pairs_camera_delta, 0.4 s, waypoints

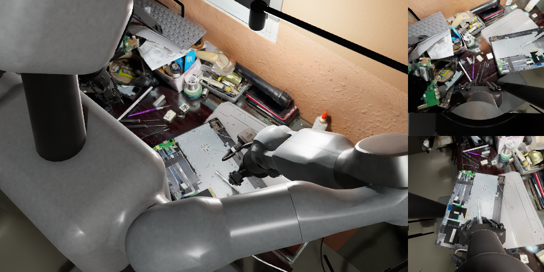R 84 128 1184, -25 35 90, 73 -55 42, 19. L -250 -101 1250, 26 42 87, 33 81 -49, 28. Camera 1147, 0 -52 -85

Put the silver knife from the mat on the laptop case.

R: position x=+48 y=+2 z=-59 rotation rx=+0.4 ry=+0.5 rz=-0.2 grip=+10 | L: rotation rx=+0.0 ry=+0.0 rz=+0.0 grip=+1
